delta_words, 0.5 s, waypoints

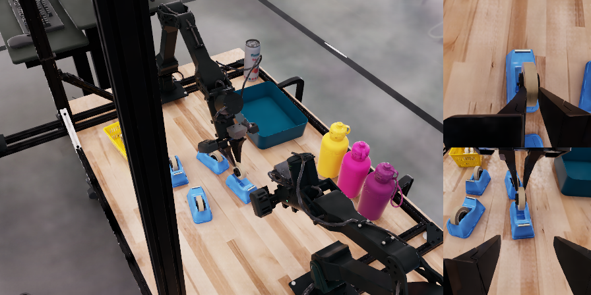R 122 838 706, -40 57 72, 87 -1 49, 51. L 38 889 844, 29 81 -50, -82 -6 -57, 12. Camera 981, 0 70 71, 100 0 0

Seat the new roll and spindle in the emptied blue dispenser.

R left 1 tipaway 0 open 1 L right 2 down 8 close 12
